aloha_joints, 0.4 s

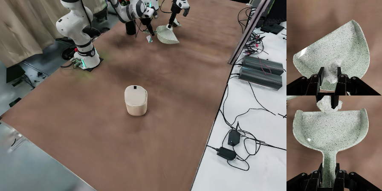R joints -2 13 48 -142 -67 170 66, 325 -90 124, 32 30 -90, 68 -74 -1, 28. L joints -28 33 -24 -91 0 118 -60, 432 9 170, -18 -10 -98, 22 -97 6, 33. Camera 855 -1144 851, -31 51 -80, 87 50 -1
[-0.488, 0.576, -0.413, -1.589, 0.003, 2.063, -1.045, 0.37, -0.036, 0.222, 0.840, -2.480, -1.165, 2.959, 1.149, 0.32]

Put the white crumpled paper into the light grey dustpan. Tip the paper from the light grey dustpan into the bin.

[-0.488, 0.576, -0.413, -1.589, 0.002, 2.063, -1.045, 0.00, -0.036, 0.214, 0.842, -2.484, -1.162, 2.959, 1.149, 0.00]
